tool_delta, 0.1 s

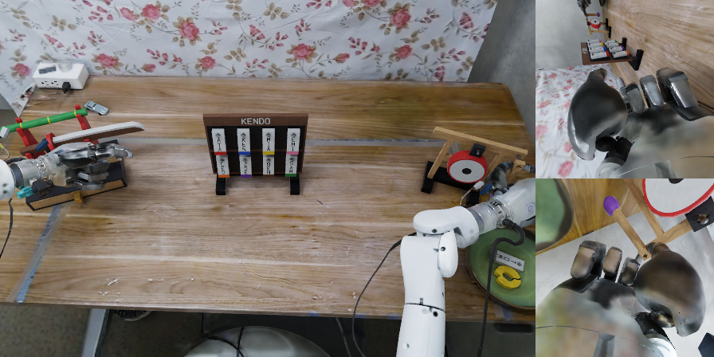R 534 696 522, 37 11 92, -93 6 36, 17, tips 32 -145 243, 32 -171 242, 29 -143 144, 51 -138 138, 63 -148 117. L -300 683 538, 100 7 -4, -3 78 63, 27, tips -44 150 229, -41 187 228, -14 157 133, 6 160 130, 24 168 117. Camera 877, 0 82 57, 100 0 0

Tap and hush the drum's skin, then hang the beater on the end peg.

R500499506500500500483i500500500l500500500 L500500500500500500502i500499500
